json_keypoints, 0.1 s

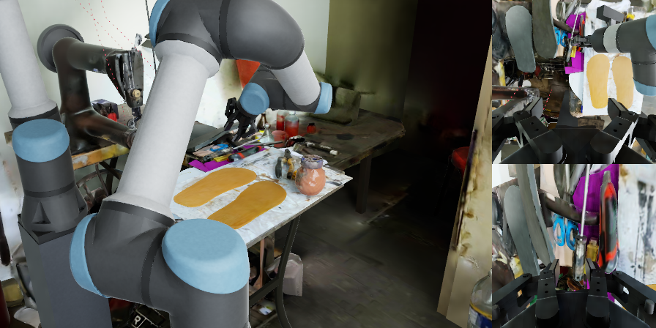R 558 294 100, -6 59 -81, 3 -81 -59, 36. L 451 297 438, 0 0 -100, 10 -99 0, 85. Camera -329 -755 596, 61 68 -40, 74 -67 0
{"right": {"points": [565.5, 223.6, 196.7, 557.5, 316.3, 116.1, 558.9, 271.4, 83.4]}, "left": {"points": [450.8, 296.8, 558.3, 456.0, 244.7, 438.3, 445.4, 349.1, 438.4]}}

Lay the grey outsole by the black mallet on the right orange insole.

{"right": {"points": [596.7, 273.1, 181.4, 573.2, 371.1, 110.5, 584.2, 331.0, 73.4]}, "left": {"points": [450.7, 297.0, 558.5, 455.9, 244.8, 438.5, 445.3, 349.2, 438.6]}}
